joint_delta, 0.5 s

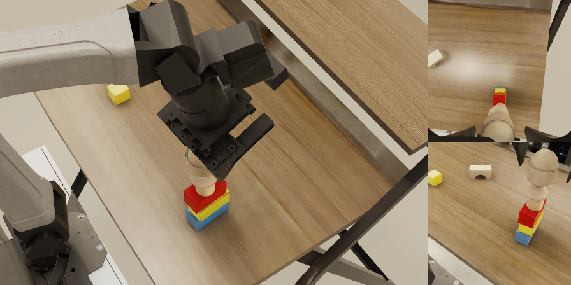R joints -21 78 77 -71 -9 -25, 236 -81 174, 33 4 -94, 10 -99 -1, 74. Camera -8 -486 900, 31 47 -82, 84 -55 0

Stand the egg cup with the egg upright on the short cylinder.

R476505653349493477500
